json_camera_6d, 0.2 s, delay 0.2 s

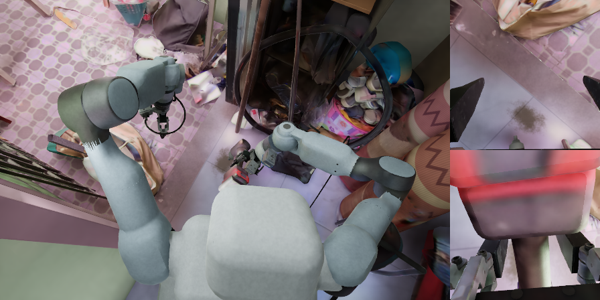R 49 81 1228, -57 43 70, -77 -57 -28, 48. L -247 -85 1110, -22 50 84, -22 -86 46, 93. Camera 1427, 1 -35 -94
{"right": {"position": [0.049, 0.081, 1.228], "rotation": [-0.278, 0.701, -0.656, -0.771, -0.571, -0.283], "gripper": 0.048}, "left": {"position": [-0.247, -0.085, 1.110], "rotation": [-0.951, 0.082, -0.298, -0.217, -0.863, 0.456], "gripper": 0.093}}

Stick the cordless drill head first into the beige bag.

{"right": {"position": [0.055, 0.057, 1.214], "rotation": [-0.385, 0.547, -0.743, -0.657, -0.728, -0.195], "gripper": 0.004}, "left": {"position": [-0.197, -0.082, 1.094], "rotation": [-0.970, 0.111, -0.216, -0.203, -0.859, 0.471], "gripper": 0.098}}
